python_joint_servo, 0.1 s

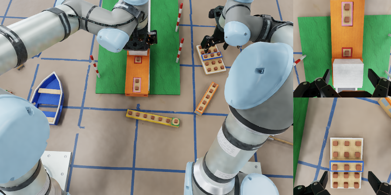R joints 81 -69 103 -125 -91 -24, 593 -330 76, 1 0 -100, 26 -97 0, 87. L joints -115 -108 -96 -57 95 154, 528 8 165, 15 0 -99, -2 100 0, 87. Camera -4 -44 900, 39 1 -92, 5 -100 1
right.servo_j([1.422, -1.196, 1.805, -2.185, -1.581, -0.420])
right.gripper.move(0.087)
left.servo_j([-2.003, -1.894, -1.672, -0.989, 1.653, 2.692])
left.gripper.move(0.087)

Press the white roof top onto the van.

right.servo_j([1.420, -1.175, 1.819, -2.218, -1.581, -0.422])
left.gripper.move(0.088)
